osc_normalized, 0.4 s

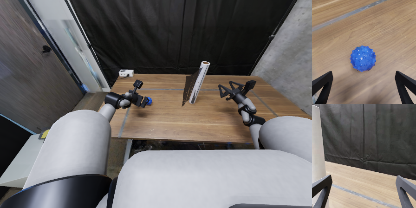R 575 -374 193, 89 39 23, 40 -92 1, 89. L 551 150 103, 66 -44 -61, -55 -83 0, 89. Base. Camera 62 60 555, 69 0 -72, -1 -100 0

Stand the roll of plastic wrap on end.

[0.020, -0.067, 0.000, -0.004, 0.009, 0.008, -1.00, 0.000, 0.000, 0.000, 0.000, 0.000, 0.000, -1.00, 0.000, 0.000, 0.000]
